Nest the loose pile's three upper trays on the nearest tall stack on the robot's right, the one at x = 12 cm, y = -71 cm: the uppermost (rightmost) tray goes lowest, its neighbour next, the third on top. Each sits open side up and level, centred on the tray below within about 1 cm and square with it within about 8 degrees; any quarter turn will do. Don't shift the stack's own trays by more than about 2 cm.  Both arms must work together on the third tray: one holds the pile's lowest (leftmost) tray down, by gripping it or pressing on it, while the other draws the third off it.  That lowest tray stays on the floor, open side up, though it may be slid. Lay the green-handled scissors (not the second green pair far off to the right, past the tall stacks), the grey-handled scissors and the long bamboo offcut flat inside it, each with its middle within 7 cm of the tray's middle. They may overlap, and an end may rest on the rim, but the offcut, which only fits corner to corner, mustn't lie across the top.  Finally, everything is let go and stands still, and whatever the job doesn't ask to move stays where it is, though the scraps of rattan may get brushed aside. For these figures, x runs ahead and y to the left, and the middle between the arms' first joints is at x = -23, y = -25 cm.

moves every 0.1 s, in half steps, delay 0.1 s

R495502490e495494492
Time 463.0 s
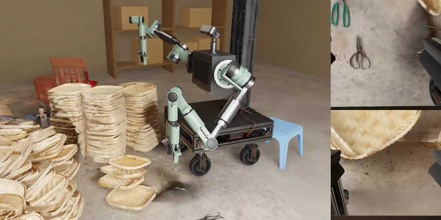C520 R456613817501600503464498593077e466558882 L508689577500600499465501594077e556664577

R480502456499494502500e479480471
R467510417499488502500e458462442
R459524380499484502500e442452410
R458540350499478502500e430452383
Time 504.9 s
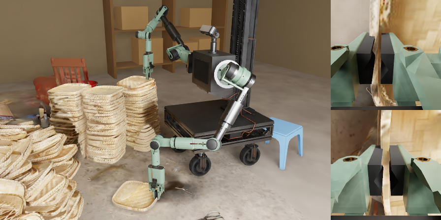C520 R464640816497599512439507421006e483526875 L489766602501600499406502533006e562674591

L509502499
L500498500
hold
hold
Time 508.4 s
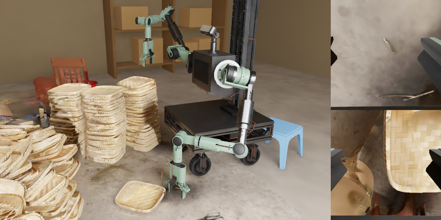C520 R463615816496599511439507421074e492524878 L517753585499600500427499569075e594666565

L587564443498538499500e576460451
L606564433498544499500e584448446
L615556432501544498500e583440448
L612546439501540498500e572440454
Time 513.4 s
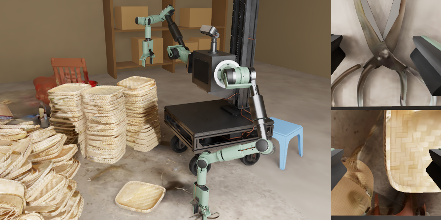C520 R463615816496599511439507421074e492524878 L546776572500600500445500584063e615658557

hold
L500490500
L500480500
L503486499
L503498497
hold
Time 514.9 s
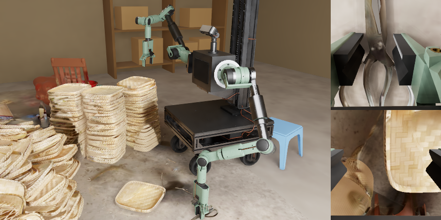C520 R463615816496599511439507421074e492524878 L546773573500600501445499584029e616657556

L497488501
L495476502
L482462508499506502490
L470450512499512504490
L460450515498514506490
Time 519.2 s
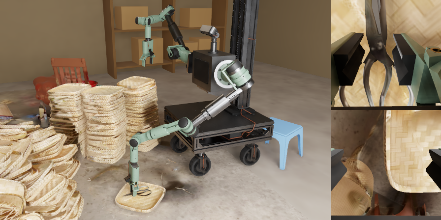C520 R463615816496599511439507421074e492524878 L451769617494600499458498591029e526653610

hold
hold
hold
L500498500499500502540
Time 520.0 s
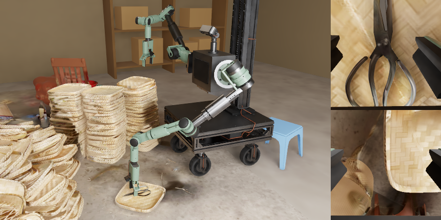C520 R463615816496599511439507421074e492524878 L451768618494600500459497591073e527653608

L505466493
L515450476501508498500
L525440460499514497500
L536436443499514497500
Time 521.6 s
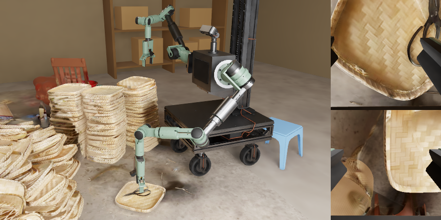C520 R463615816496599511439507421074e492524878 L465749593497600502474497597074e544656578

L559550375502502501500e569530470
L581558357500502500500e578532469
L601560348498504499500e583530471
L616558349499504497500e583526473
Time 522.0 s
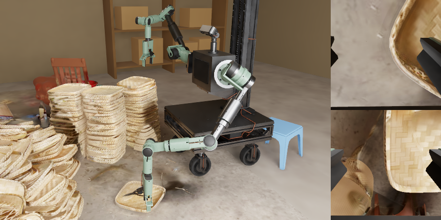C520 R463615816496599511439507421074e492524878 L478759568496600503478496597074e556661573

L622552362498502495500e577520477
L615542385495502496500e567516480
L594532413497502497500e554510486
L560518448e531506492
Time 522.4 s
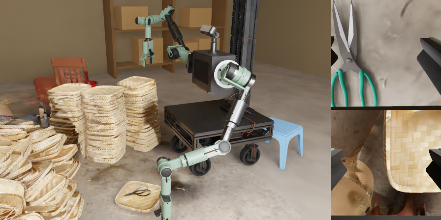C520 R463615816496599511439507421074e492524878 L505771538500600501481499598074e572665568

L522504480e511502498
L503500497
hold
hold
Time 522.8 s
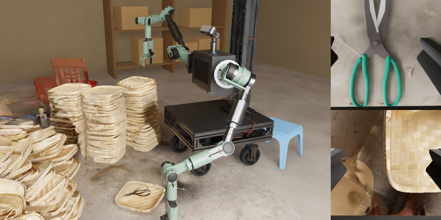C520 R463615816496599511439507421074e492524878 L507771535500600501481499598074e575666567

hold
L501500498498500499473
L501502498498502499473
L501504498500502500480
L501504498
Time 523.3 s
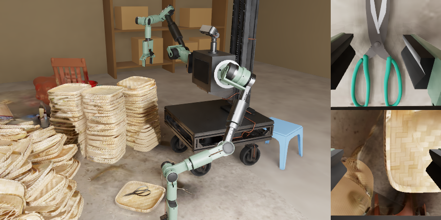C520 R463615816496599511439507421074e492524878 L507771535500600500481500598044e575666567

L502506501500502500505
L502506501
L502506501
L500504500
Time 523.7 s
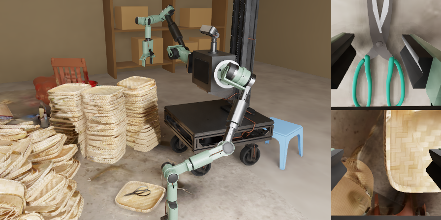C520 R463615816496599511439507421074e492524878 L507772535500600500481500598045e575666567

L500504500500504500500
L503506499
L502506501
hold
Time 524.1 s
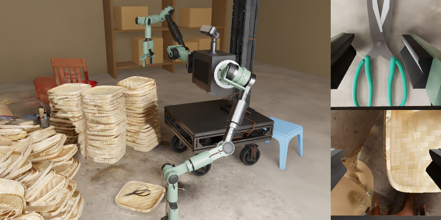C520 R463615816496599511439507421074e492524878 L508773535500600501483499598045e574666567

L500502500
L501504498
hold
L499502502
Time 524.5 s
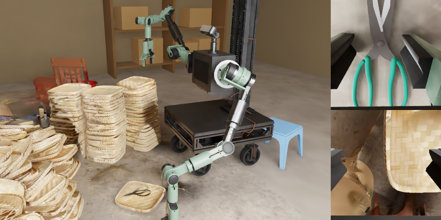C520 R463615816496599511439507421074e492524878 L508774534500600501483499598045e574666567

L500504500
hold
L500500500
L500500500
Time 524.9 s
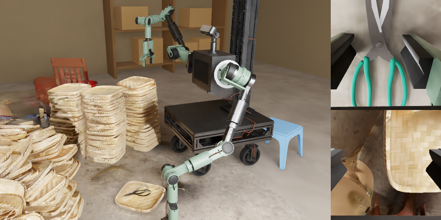C520 R463615816496599511439507421074e492524878 L508774535500600501483499598046e574666568

hold
hold
L500496500
L500492500
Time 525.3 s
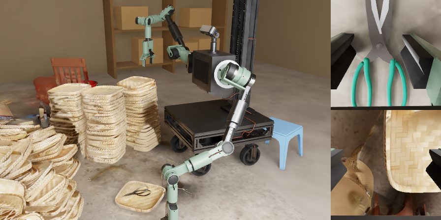C520 R463615816496599511439507421074e492524878 L507774535499600501483499599046e574666568

L500494500
L502498501
hold
hold
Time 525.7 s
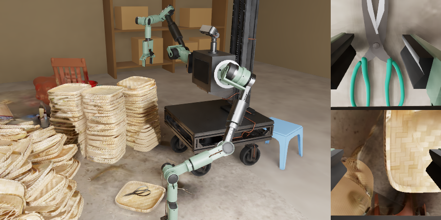C520 R463615816496599511439507421074e492524878 L507773535499600501484499599046e574666568

hold
hold
L501500498500498500460
L501500498500500500460
L500500500500500500466
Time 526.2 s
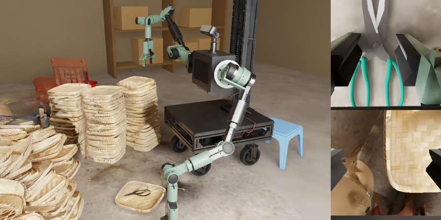C520 R463615816496599511439507421074e492524878 L507773535499600501483499599025e574666568

L500500500500500500476
L500500500500500500476
L500500500500500500476
L500488500
L497476501
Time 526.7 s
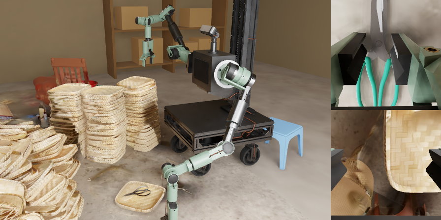C520 R463615816496599511439507421074e492524878 L508773536500600501484499599025e575666567

L493458508500494500490
L487442517500490500490
L485440524500494500490
L479442528500496500490
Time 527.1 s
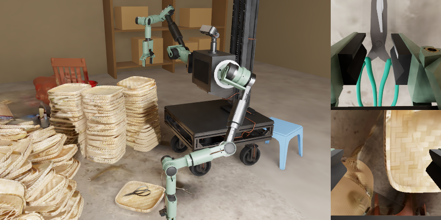C520 R463615816496599511439507421074e492524878 L505763539499600501479499598025e576666567

L487468519
L499494504
hold
hold
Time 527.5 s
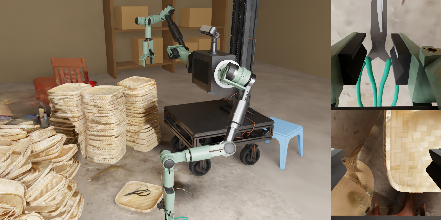C520 R463615816496599511439507421074e492524878 L503757541499600501478499598024e574666568

L487504517500498500490e488502508
L453514557503492499490e457508531
L415524609505486498490e420512560
L382518652504484500490e394508584
L367506675502486501490e383500602
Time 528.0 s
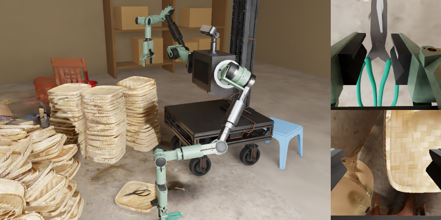C520 R463615816496599511439507421074e492524878 L492761557501600503469498595024e565667576

L368490679497488501490e383486608
L381476665496490500490e396476602
L406470632495494502490e419474585
L442478581e455482554
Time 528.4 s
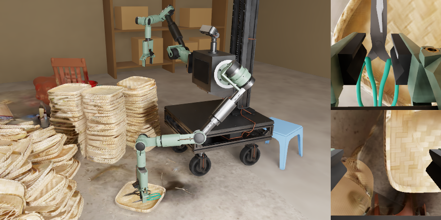C520 R463615816496599511439507421074e492524878 L463757596500600501459499591024e542664597

L480492531e482492519
L496498505
hold
hold
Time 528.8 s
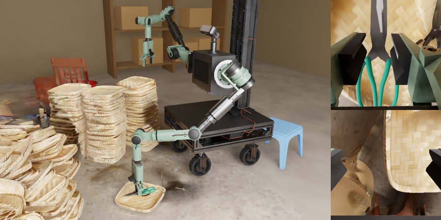C520 R463615816496599511439507421074e492524878 L461756600500600500459500591024e537662602

hold
L499520502e495498507
L501560503e485492518
L504566501499498497490e480488518
L503532503e488492510
hold
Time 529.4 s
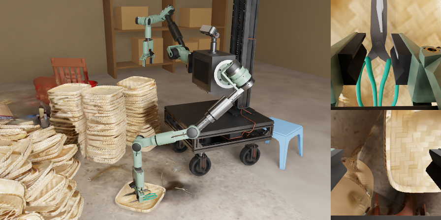C520 R463615816496599511439507421074e492524878 L462767599501600499458501591024e536661604

hold
hold
hold
L500498500500500500540
L500496500500500500540
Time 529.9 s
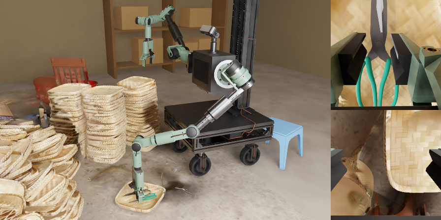C520 R463615816496599511439507421074e492524878 L461767599501600499458501591027e535661604

L500498500500502500540
L500496500500500500527
L502480501500500500512
L503466503500502500505
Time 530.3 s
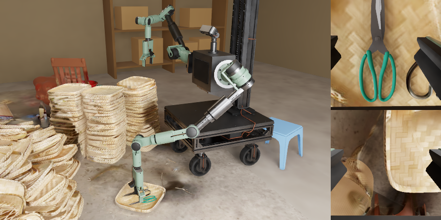C520 R463615816496599511439507421074e492524878 L461765600501600500459501591071e536661604

L508446512500514500500
L515430518500524500500
L518434521500524500500
L518440521500522500500
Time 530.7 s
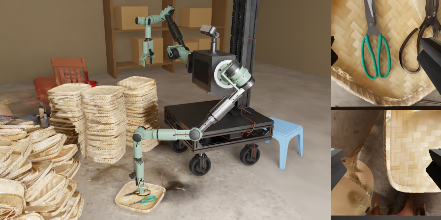C520 R463615816496599511439507421074e492524878 L463753603500600500470500595074e539664602

L519442524501518498500e513504483
L520442527500516500500e507502486
L519444528500512500500
L521444529500506500500
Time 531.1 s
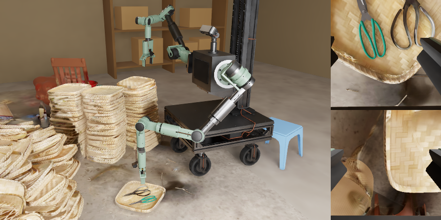C520 R463615816496599511439507421074e492524878 L467740609500600500483500599074e542665599

L512468515
L503494503
hold
hold
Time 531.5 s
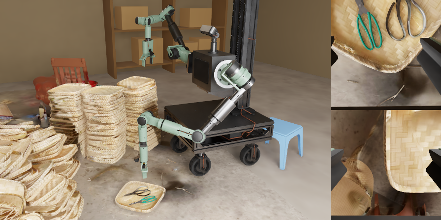C520 R463615816496599511439507421074e492524878 L468734611500600500485500599074e543665599

L499502504500504500500e498498499
L493504514499518502500e497496497
L483508528498534506500e496494492
L480514544495546507500e495492492
L483522558495558509500e495490490
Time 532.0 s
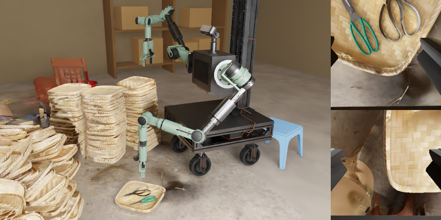C520 R463615816496599511439507421074e492524878 L467736617498600499504502600074e542665599

L491532569495568507500e496490488
L506544575494574504500e493490489
L523554577495576502500e496490488
L542566577496578499500e495492490
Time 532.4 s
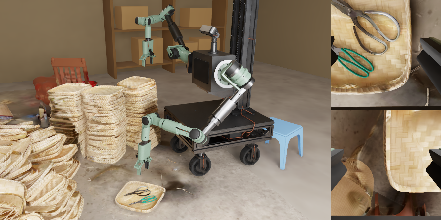C520 R463615816496599511439507421074e492524878 L467745635491600498561507579074e540662596

L558574568497576497500e495492490
L570574558498570495500e496492492
L578574544497564490500e498494495
L578568531497556490500e497496497
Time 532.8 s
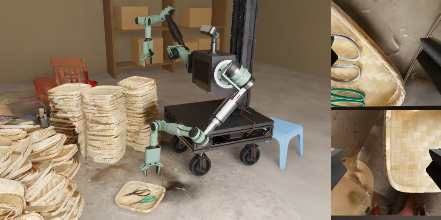C520 R463615816496599511439507421074e492524878 L481761648495600500594505534074e540661594

L571556520499544491500e500496494
L555542512500532494500e500498494
L532526505501518496500e501498496
L513510500e501500498
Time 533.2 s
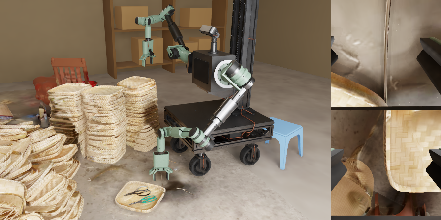C520 R463615816496599511439507421074e492524878 L493771651500600501600500509074e539660594

hold
hold
hold
hold
L502502501500500500460
